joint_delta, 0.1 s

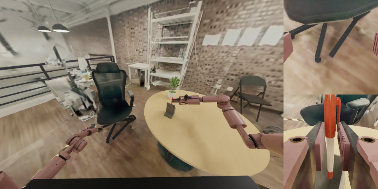R joints -66 53 108 -68 99 82 -78, 641 -300 188, 43 83 -35, 90 -40 15, 14. L joints -82 -98 95 -100 20 43 -26, 589 444 -107, 76 1 -65, 0 -100 -2, 81. Torso joints 0. Base. Camera 54 1 611, 86 -1 -52, -1 -100 0

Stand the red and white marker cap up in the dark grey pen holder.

R497507497517500497478486 B500500500
